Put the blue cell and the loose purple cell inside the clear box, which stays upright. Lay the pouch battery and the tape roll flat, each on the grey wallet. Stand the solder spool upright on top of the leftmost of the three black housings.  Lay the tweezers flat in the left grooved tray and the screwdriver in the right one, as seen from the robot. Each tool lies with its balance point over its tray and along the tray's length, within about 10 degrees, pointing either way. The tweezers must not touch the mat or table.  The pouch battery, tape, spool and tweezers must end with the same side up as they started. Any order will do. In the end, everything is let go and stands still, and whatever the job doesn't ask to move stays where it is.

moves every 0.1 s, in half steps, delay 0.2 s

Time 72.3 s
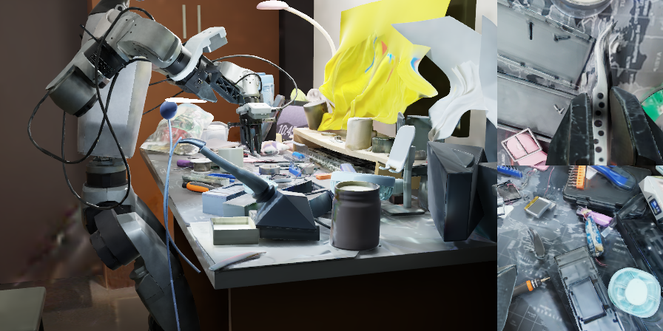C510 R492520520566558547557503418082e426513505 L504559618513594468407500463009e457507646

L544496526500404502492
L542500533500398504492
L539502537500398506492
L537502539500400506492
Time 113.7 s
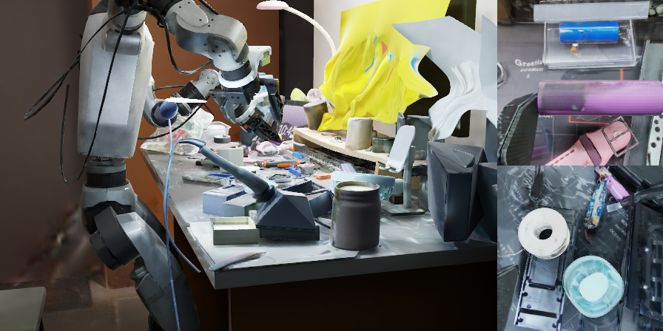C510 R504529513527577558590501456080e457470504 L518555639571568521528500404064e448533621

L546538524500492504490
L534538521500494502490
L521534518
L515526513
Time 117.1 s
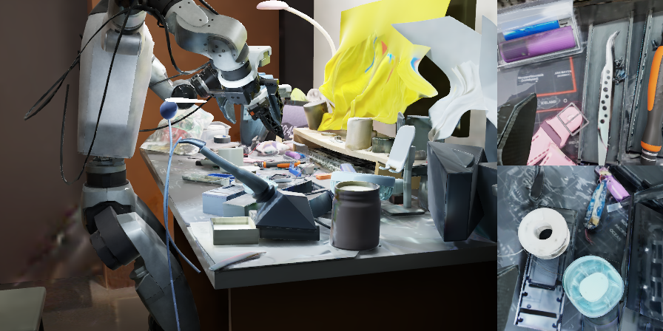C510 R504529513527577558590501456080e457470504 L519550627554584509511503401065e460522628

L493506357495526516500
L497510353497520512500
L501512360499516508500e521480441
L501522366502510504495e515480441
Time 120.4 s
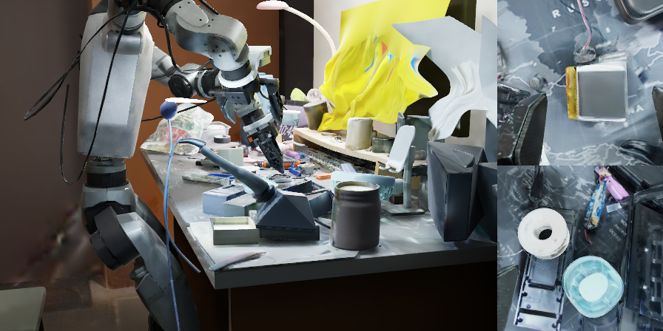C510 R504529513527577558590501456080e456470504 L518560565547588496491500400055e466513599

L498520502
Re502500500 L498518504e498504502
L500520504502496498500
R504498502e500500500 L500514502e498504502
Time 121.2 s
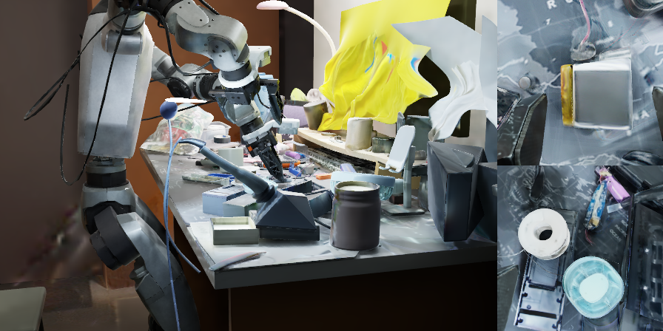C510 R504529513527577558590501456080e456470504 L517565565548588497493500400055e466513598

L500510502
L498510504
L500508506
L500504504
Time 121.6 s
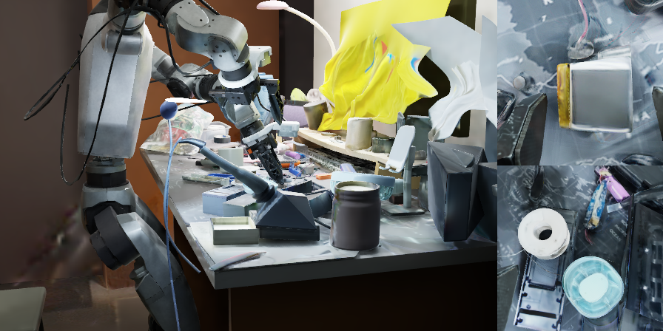C510 R504529513527577558590501456080e456470504 L517566564548588496493500400055e466513598

L500504504
L500502504502500498460
L500504504502500498460
L502502504500500498460
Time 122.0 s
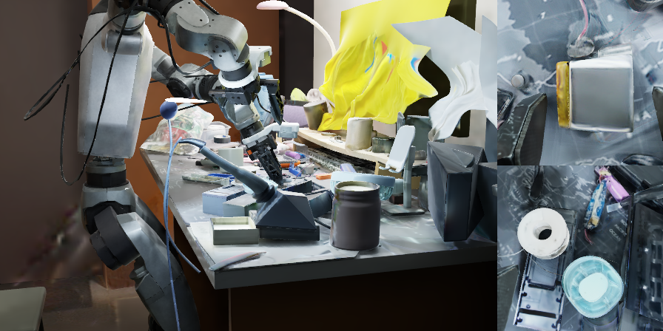C510 R504529513527577558590501456080e456470504 L517567564547588496493499400048e466513598

L502502504500500500460
L500502502500500500460
L500502502500500500460
hold
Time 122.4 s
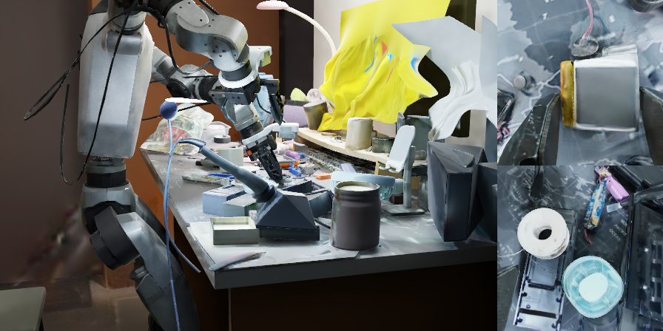C510 R504529513527577558590501456080e456470504 L517567565548588496493500400040e466513598

hold
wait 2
L500492502
L500484502
L498466500
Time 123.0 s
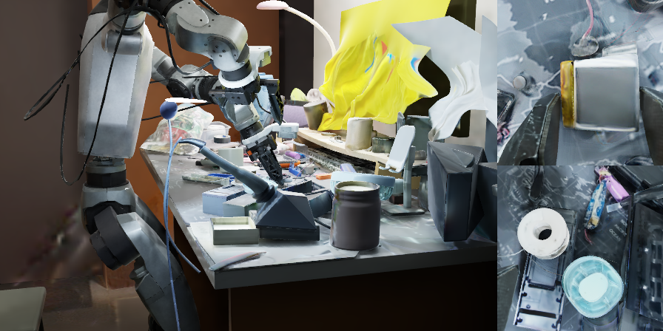C510 R504529513527577558590501456080e456470504 L517567565548587496493500400040e466514599

L498452494498502504490
L499436508496504504490
L502426526494506502490
L501434568488502497490
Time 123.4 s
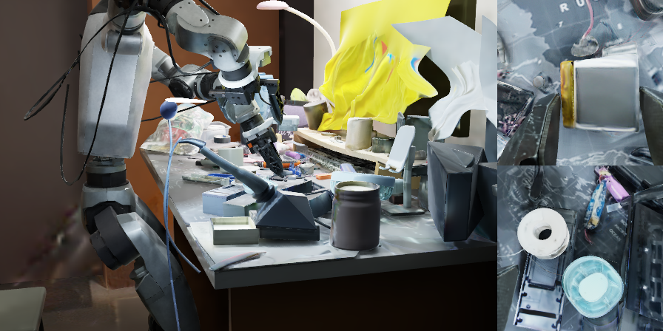C510 R504529513527577558590501456080e456470504 L517562567548588498493502400040e467514602

L494448596486498497490
L495454618485492489490
L495450616483490481490e458544579
L493454620486482475490e445546568
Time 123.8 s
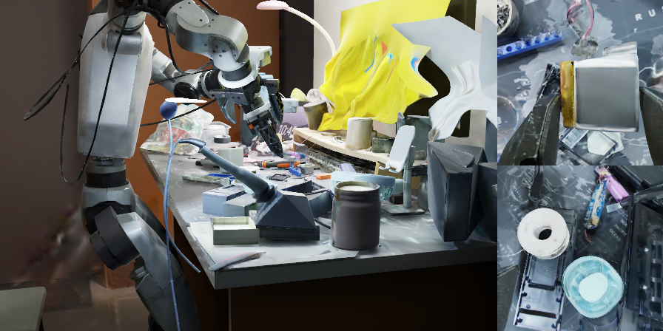C510 R504529513527577558590501456080e456470504 L517554583548588498497499400040e466518615

L494454628490476471490
L493458640498466472490
L483464635498464476490
L476472630498458480490
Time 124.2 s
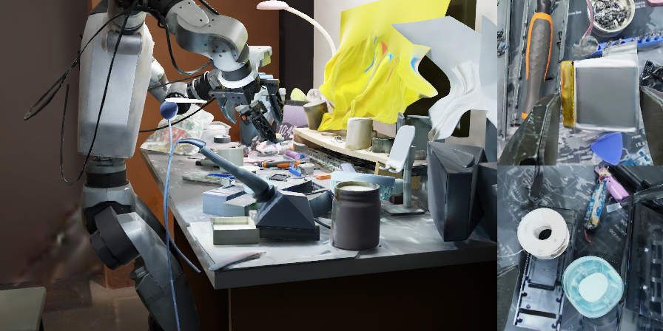C510 R504529513527577558590501456080e456470504 L514550607557582500509494401040e456525629

L471476634495454484490
L469478636495448486490
L467480640495444488490e452508520
L455486637495442490490e453510512
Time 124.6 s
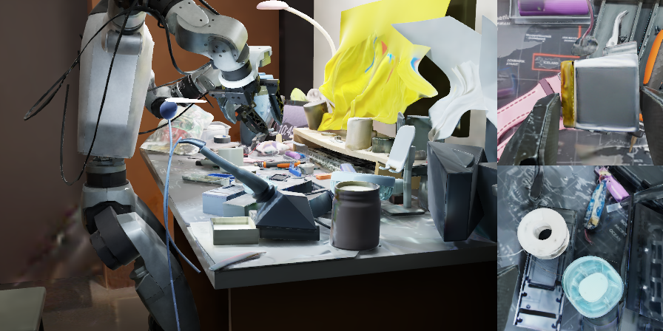C510 R504529513527577558590501456080e456470504 L509549631562577517533493406040e444528638

L443490640499440492490
L424498630502444496490
L412502623502446498490
L399508608502446504490
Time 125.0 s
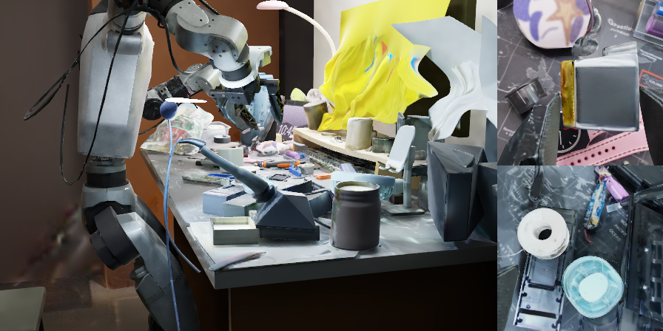C510 R504529513527577558590501456080e456470504 L499549654555576535562490422040e435529641

L392510602501444510490
L408516579493444517490
L425524560482444521490
L455532535478462518490
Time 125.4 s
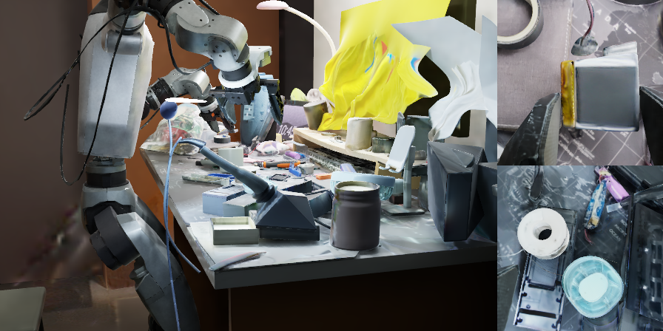C510 R504529513527577558590501456080e456470504 L481552672536578551584496446040e425530643

L475538518479478512490
L487532509487492507490
L493526508494496502490
L498512506
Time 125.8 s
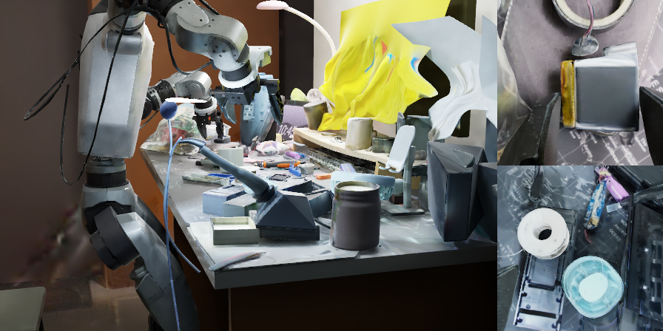C510 R504529513527577558590501456080e456470504 L474558677517587547593501464040e426529643

L496504506
L496500504
L496500504
L498498504500498500515
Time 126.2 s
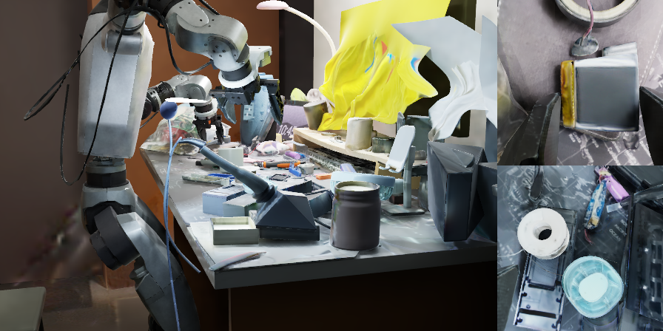C510 R504529513527577558590501456080e456470504 L474561677517588545593500465040e426529643

L498498504500498500515
L498498504500498500513
L498498504
L498498504
hold
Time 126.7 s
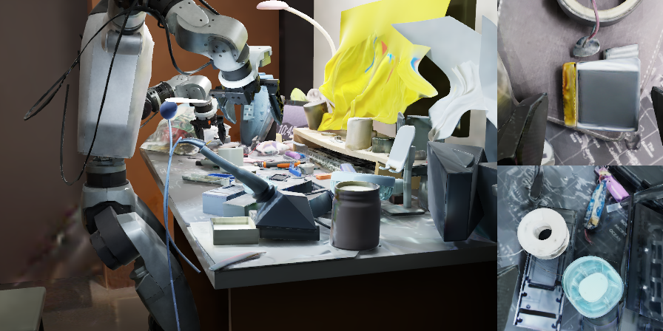C510 R504529513527577558590501456080e456470504 L474561677517588545594500465054e426529643

hold
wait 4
L500488500
L500476498
L502462494
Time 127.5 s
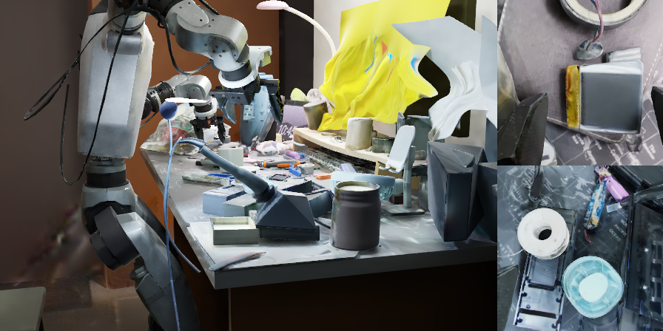C510 R504529513527577558590501456080e456470504 L473561678516587546594501466054e426529644

L505452492
L504446480517518485507
L503446462534534471507
L500446448536542471519
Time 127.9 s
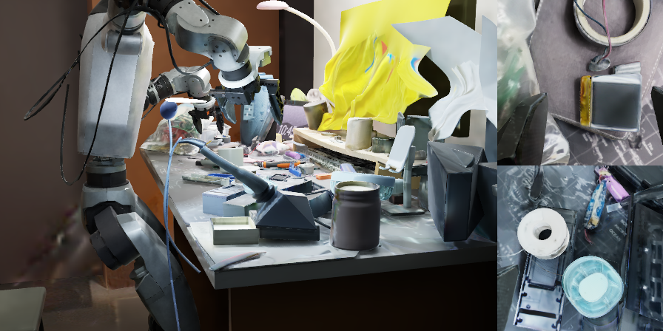C510 R504529513527577558590501456080e456470504 L472553679516586549594502466056e423525647

L498442452534538479515
L499458458519526489514
L497476468508514499507
L497488482e491488509
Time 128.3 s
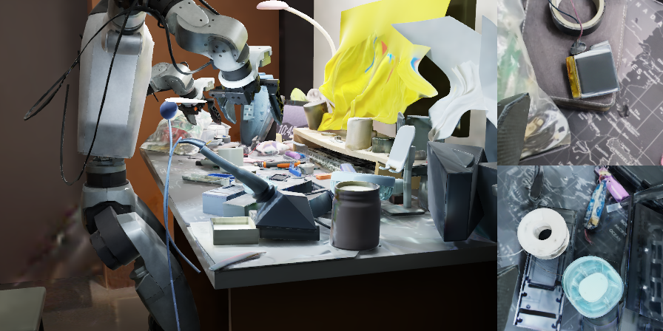C510 R504529513527577558590501456080e456470504 L471546671537573557584499446076e412525646

L499498490e493488509
L498502494
L500504494
L498502498
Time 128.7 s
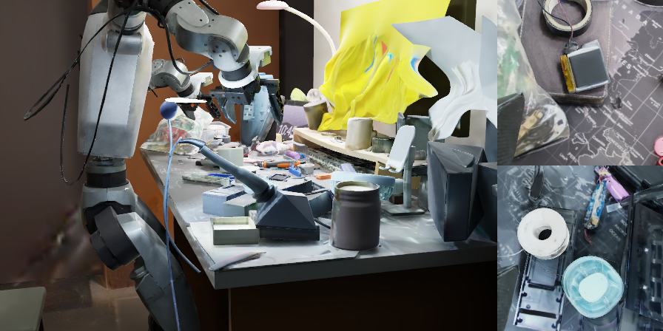C510 R504529513527577558590501456080e456470504 L470543668540571558582501443081e410523647

L498502498
hold
hold
hold
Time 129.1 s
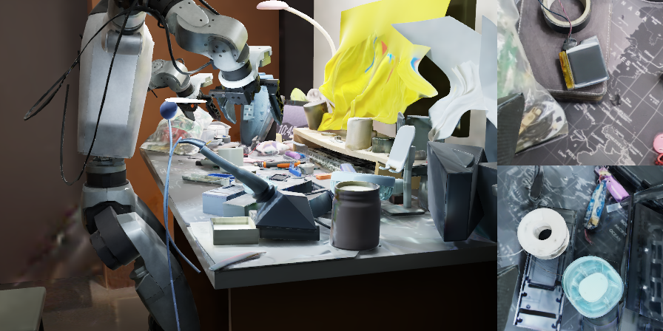C510 R504529513527577558590501456080e456470504 L470544668539572558582501443081e410523647

hold
hold
hold
hold
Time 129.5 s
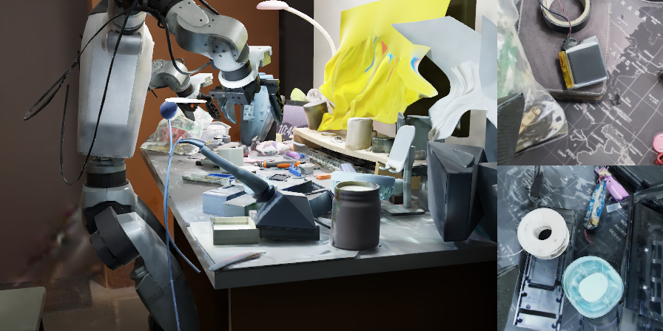C510 R504529513527577558590501456080e456470504 L470544668540572558582501443081e410523647

hold
hold
hold
hold
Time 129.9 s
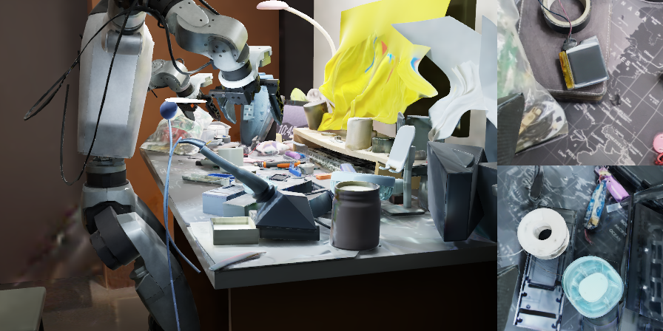C510 R504529513527577558590501456080e456470504 L470544668540571558582501443081e410523647

hold
hold
hold
hold
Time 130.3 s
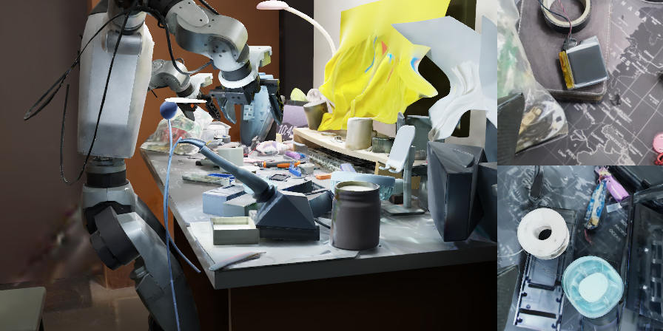C510 R504529513527577558590501456081e456470504 L470544668540572558582501443081e410523647

done
